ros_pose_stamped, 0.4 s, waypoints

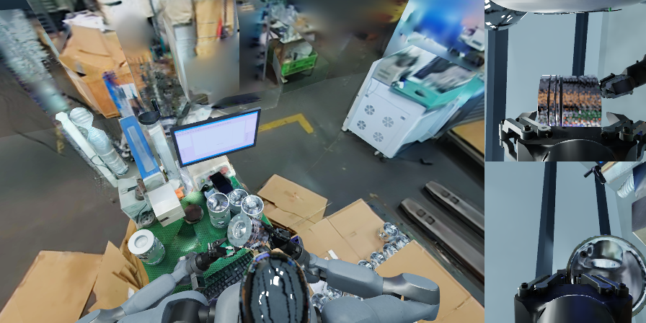R 291 5 445, 25 70 67, -25 72 -65, 9. L 252 93 386, 26 -71 65, 17 -63 -76, 103. Camera -58 54 1234, 63 4 -78, 6 -100 0
right_pose: {position: {x: 0.2906, y: 0.0047, z: 0.4446}, orientation: {x: -0.368, y: 0.166, z: 0.072, w: 0.912}}
right_gripper: {position: 0.0094}
left_pose: {position: {x: 0.2521, y: 0.0931, z: 0.3855}, orientation: {x: -0.083, y: 0.409, z: -0.899, w: 0.134}}
left_gripper: {position: 0.1030}

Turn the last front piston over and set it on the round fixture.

right_gripper: {position: 0.0000}
left_pose: {position: {x: 0.2559, y: 0.0895, z: 0.3916}, orientation: {x: -0.084, y: 0.403, z: -0.903, w: 0.125}}
left_gripper: {position: 0.1032}
